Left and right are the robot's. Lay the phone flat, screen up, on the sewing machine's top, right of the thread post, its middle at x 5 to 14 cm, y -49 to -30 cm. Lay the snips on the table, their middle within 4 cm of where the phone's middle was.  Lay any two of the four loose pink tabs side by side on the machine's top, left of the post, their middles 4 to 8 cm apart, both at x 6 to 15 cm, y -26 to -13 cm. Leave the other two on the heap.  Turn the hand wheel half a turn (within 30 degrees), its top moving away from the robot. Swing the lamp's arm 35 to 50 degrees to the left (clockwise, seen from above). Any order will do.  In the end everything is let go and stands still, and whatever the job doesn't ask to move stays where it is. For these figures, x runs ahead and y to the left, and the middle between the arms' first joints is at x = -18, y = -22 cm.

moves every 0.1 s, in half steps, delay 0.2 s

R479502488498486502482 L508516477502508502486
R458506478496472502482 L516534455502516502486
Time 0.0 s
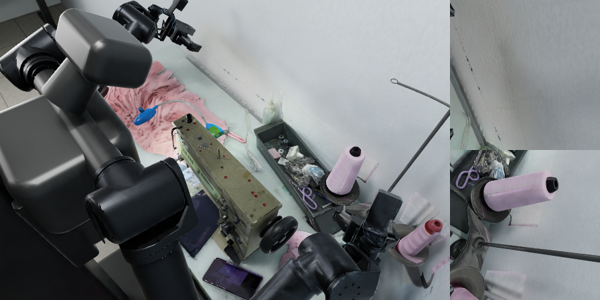C553 R588692342540559570587500450107e492674273 L478690527579558521526500403107e393672447

R456510468492474501466 L519548441502522504469
R458514468492478503476 L519550439502522504477
R462508473494478501486 L519548439502522504485
R462508475494478501477 L519546439502522502475
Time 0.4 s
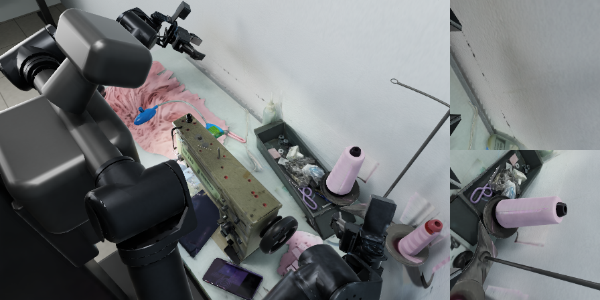C553 R581692339527561575594500466078e491670267 L481696519580559513515502401081e391674445

R462510475494478501480 L519548437502522502478
R462510475494476501486 L517550437502522504485
R477508482496486502500 L509532461502512504500
R477508482496488502479 L509532463502512502489
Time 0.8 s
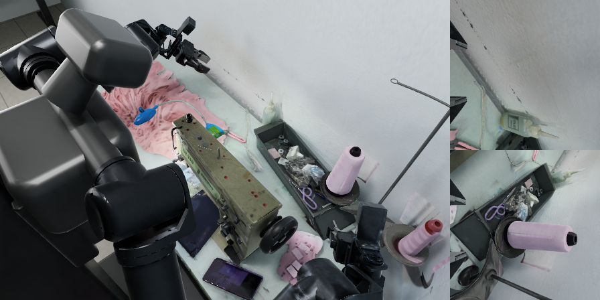C553 R573693335514563576598500482052e488666261 L485704507580560502499504400052e388676441

R465506481496480500479 L516538451504518500489
R462508477494478500486 L519550439502522502493
R477508482496488502500 L509532461500514504500
R477506482496488502479 L509530463502512502500
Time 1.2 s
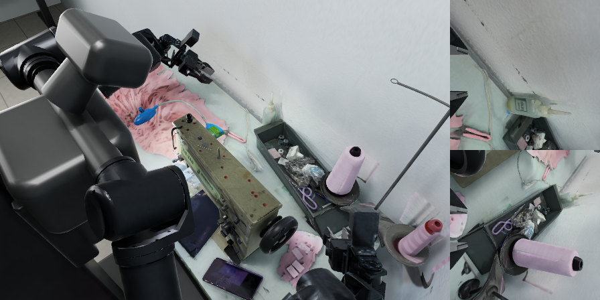C553 R567694332504565576600500495032e487664258 L488711498579561494488507401041e387677439

R467504481496480500479 L516536453504518502500
R462506477494478500486 L517548439504522502500
R477508484496488500500 L511530463502512502500
R473506484496488500489 L511532463502512502500
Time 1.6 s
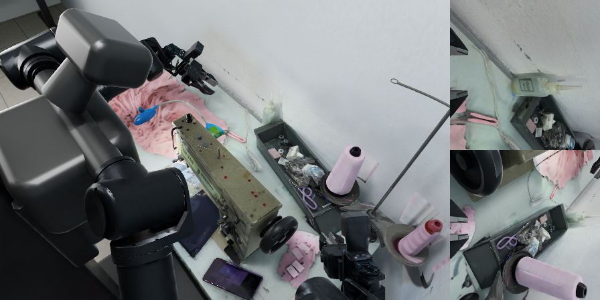C553 R560694329494567574600500508012e485661255 L491718489577562486476509403040e387678438

R461506481496480500490 L516538453504518500500
R454506478494476500500 L519548439502522500500
R473506484496488500500 L513530463502512502500
R477504490498492500500 L513528467502510502500
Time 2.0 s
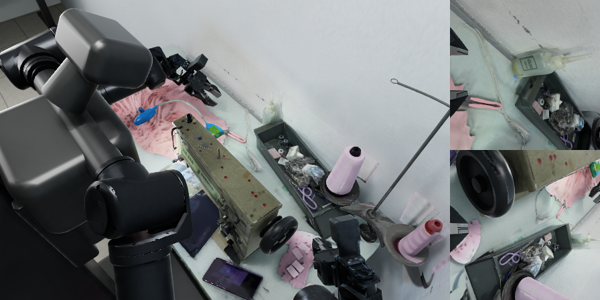C553 R554695325486569571598500520000e483659252 L493725481575563479465511407040e388679437

R473504492498490500500 L517528465502514498500
R471504492498490500500 L517534459502514500500
R477502492498492500500 L513528469502510500500
R482502495498494500500e495486488 L512516477502508500500
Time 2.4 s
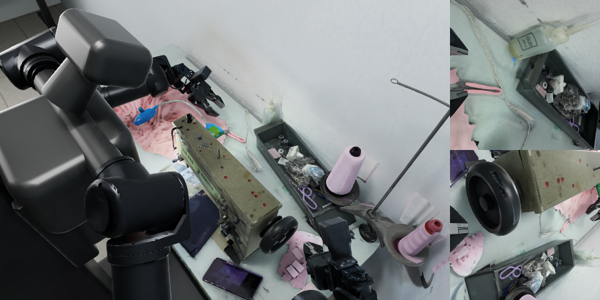C553 R549696323480570569596500528000e481658251 L496731473572564473456512411040e390680436

R490502497e501484490 L509516485
R496502498 L511512487500504500500
L509514487500504500500
L507510489500504498500
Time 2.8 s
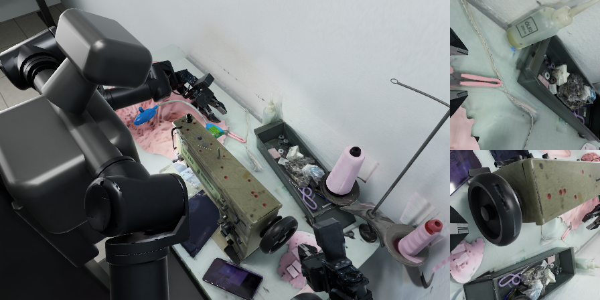C553 R546696322478571567595500531000e480656249 L498735469571564471452513413040e391680435

L507510489
L507510491500504500500
L509510489
L507506493
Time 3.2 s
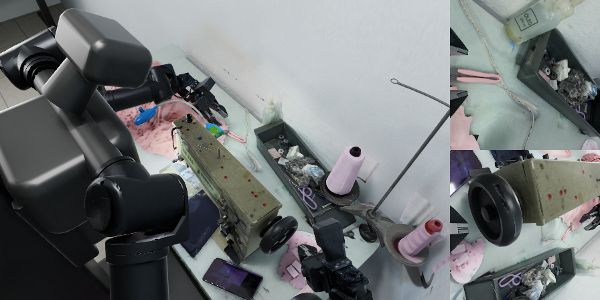C553 R546696322478571567595500531000e480656249 L499738467570564469450513414040e393680435

L504504494
Re502492494
Re502492494
hold
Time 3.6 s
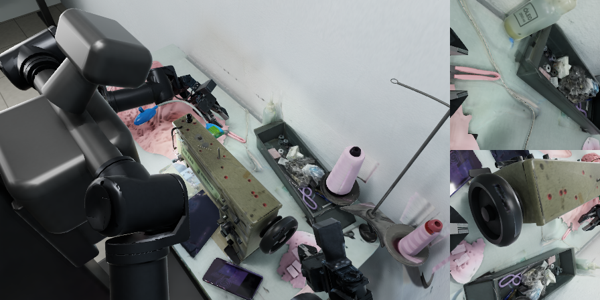C553 R546696322478571567595500531000e480656249 L500739466570564468449513415040e394680435

hold
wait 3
R481504512 L512516495502500498500
R464506525 L527532490502498496500
R457508531 L532540483
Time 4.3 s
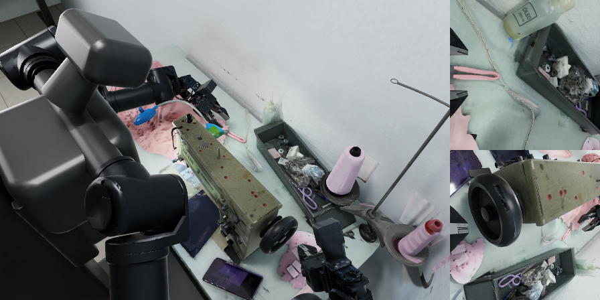C553 R545696323478571567595500531000e480655248 L500739466570564469450514415040e395680435

R463508529 L534540483500498498500
R472504524 L533534485
R480502518 L529530486
R489502509 L519516494
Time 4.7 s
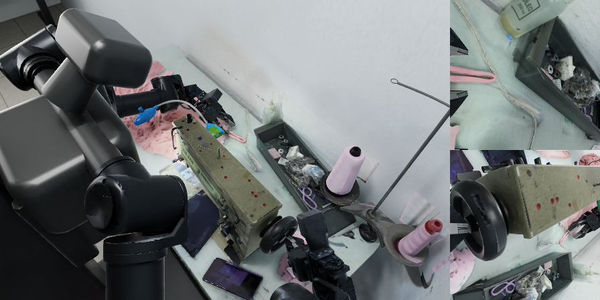C553 R539697328478571567595499531000e476655248 L507747463572563470451516414040e401681434

R492502505 L512512497
R492502505 L512514497
R492502505 L508510497498500500460
R492502505 L502504498500500500460
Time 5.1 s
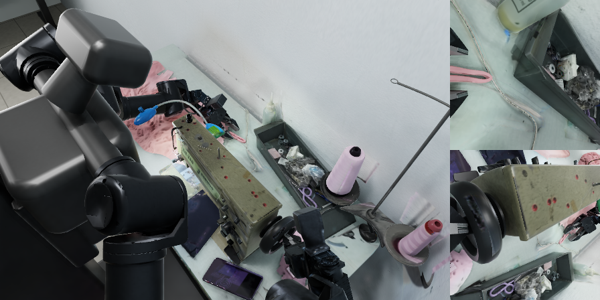C553 R538697329479571567595499530000e476656248 L510751461572563470451516414040e407680433

R492502505 L498502500500500500472
R492502505 L496502500500500502485
R492502505 L496502500500500502485
R492502505 L498502500500500500485
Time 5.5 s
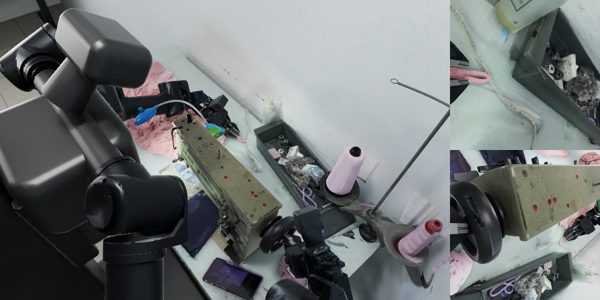C553 R538697329479571567595499530000e476656248 L512751461572562470451516414015e408680433

R492502505 L496496502
R492502505 L494488501
R492502505 L496488502e483496513
R492502505 L498488504e485496515
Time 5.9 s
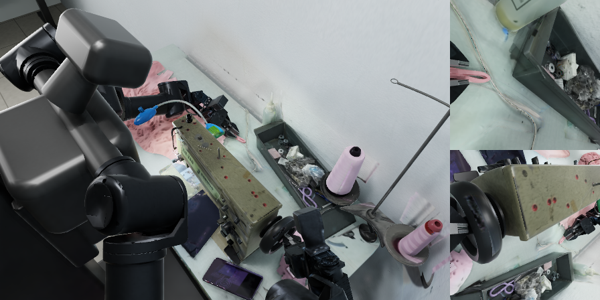C553 R538697329479571567595499530000e476656248 L511751461572562470451516414015e408680434

R492502505 L494490503
R492502505 L498484502
R492502505 L496486502
R492502505 L496484504
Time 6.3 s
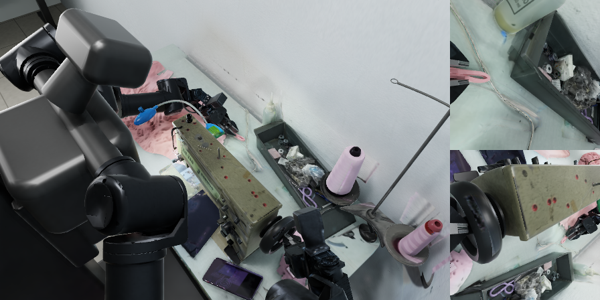C553 R538697329479571567595499530000e476656248 L510749461572562470451516414015e405680435

R492502505 L498490502
R492502505 L500496502
R492502505
R492502505
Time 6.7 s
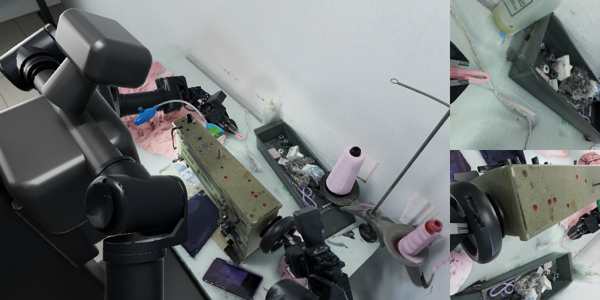C553 R538697329479571567595499530000e476656248 L510747461572562470451516414015e403680435

R492502505
R492502505
R492502505
R492502505
R492502505
R492502505
R492502505
R492502505
R492502505
R492502505
R489502507 L487476509500502500490
R487502511 L474452520500504500490
R493500513 L470438526500506500490
R499500518 L470438520500506500490
R502500520 L474436518502506500490
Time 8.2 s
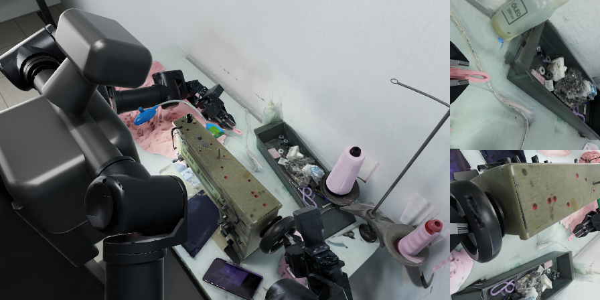C553 R538697329480572567596499530000e476656248 L507740464571562468449515415015e399679437

R502504520 L475436512502506500490
R502506520 L479432508500506500490
R502506520 L481432506500508500490
R502510520 L486430503502508498490
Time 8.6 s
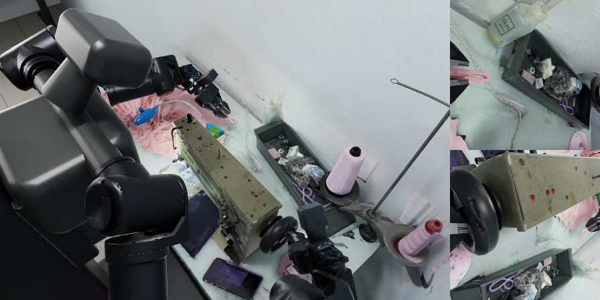C553 R541697332480572567596498530000e479656249 L502726467570563465445515418015e392677440

R502512520 L488430499502506498490
R502514520 L488430495500506500490
R500516518 L489430493500506500490
R499518518 L491428493502506498490
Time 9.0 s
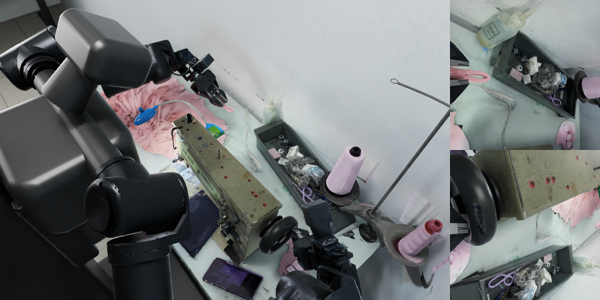C553 R544699334481572567596499529000e483656250 L499712467568562461441515421015e388674444

R499520518 L493426491502506498490
R495522516 L493428485502508500490
R493524513 L494430477502508500490
R491524513 L494430473502508498490
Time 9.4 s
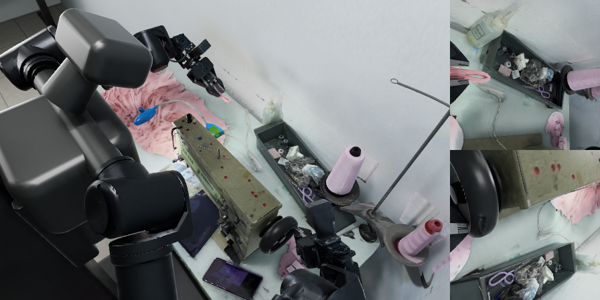C553 R546703336481572567596499529000e486657252 L497698465566562458437515423015e386672447

R489524509 L493436465500508498490
R485524507 L494442457500508498490
R485526507 L496446453502508500490
R482528504 L497452446502508500490
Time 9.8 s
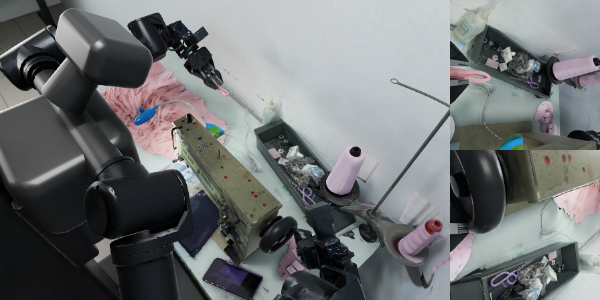C553 R547707337481572567596498529000e487658253 L495684459564562454433515427015e385670449

R478524502 L497458440500508498490
R478522502 L497464436500508498490
R474522498 L498470432500508500490
R472522496 L500476426500510500490
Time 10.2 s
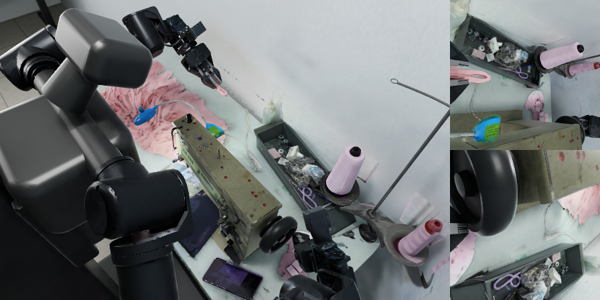C553 R547712336481572567596498530000e486659253 L494675448561562452430515430015e386669450

R470520496 L500478426500508498490
R470516496 L496484425500508498490
R470512496 L494490425502508500490
R472508498 L494494433
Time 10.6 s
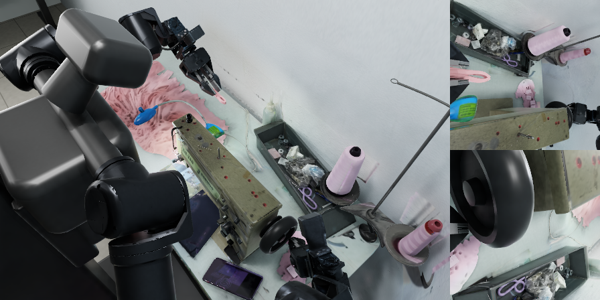C553 R544715334480572567596499530000e483659253 L493670434559562448426515434015e388670450

R470506496 L490500431500504498490
R470504496 L484508428500506498490
R472502498 L483512438
R480500502 L482516448
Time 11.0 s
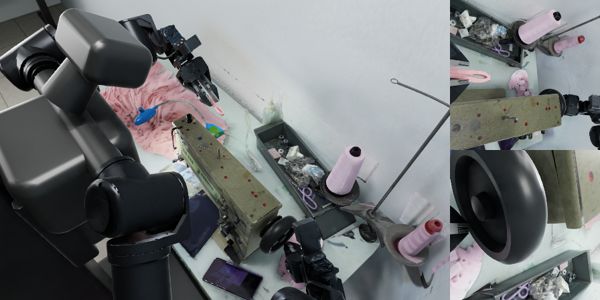C553 R541717332480572567596499530000e480659252 L492669420558563447424516437015e389671448

R485498507 L480520454
R487498509 L479520458
R487498509 L485516469
R487498509 L488516475
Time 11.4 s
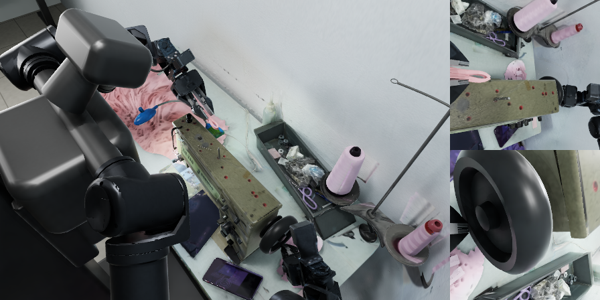C553 R540718331480572567596499530000e479659251 L488672410557562447424516438015e387673445

R487498509 L490514479
R487498509 L489512483
R487498509 L491510487
R487498509 L493510489
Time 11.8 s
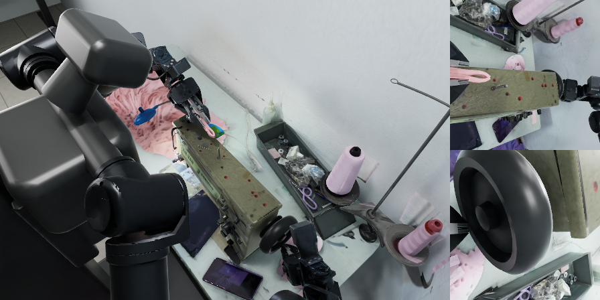C553 R540718331480572567596499530000e479659251 L486674406557562446423516438015e384675443

R487498509 L493510487
R487498509 L493510487
R487498509 L495508490
R487498509 L496506496
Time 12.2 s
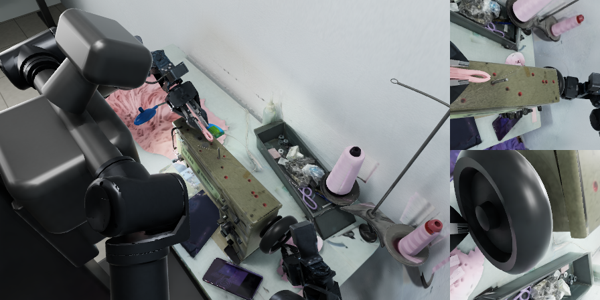C553 R540718331480572567596499530000e479659251 L485676404557562446423516438015e383675442

R487498509
R487498509
R487498509
R487498509
